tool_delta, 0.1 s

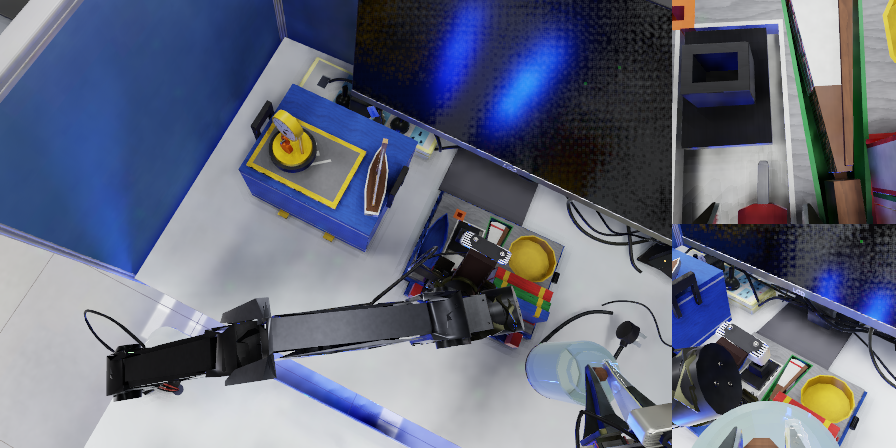R 298 528 -27, -14 37 92, 99 0 15, 15. L 220 784 135, 30 79 54, 87 1 -49, 32. Camera 828, 0 96 28, 100 0 0

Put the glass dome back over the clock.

R500500500500500500485 L503500496500500500501
